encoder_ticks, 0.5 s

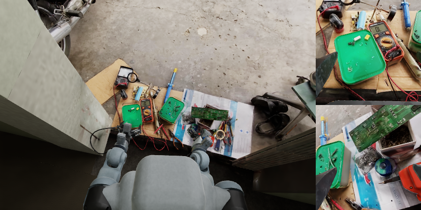R joints -92 90 23 117 37 -26 33, 389 -203 201, 72 -11 -69, -44 -83 -33, 101. L joints 92 -70 -25 -115 -16 28 -4, 417 201 218, 80 -14 -58, -17 -98 0, 101. Camera 31 17 1516, 36 2 -93, 3 -100 -1
997,3076,2310,3385,2467,1753,2429,101,3095,1248,1762,738,1865,2367,2007,101

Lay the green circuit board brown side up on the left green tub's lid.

1158,3089,2278,3304,2689,1865,2691,101,3095,1248,1762,738,1865,2367,2007,101
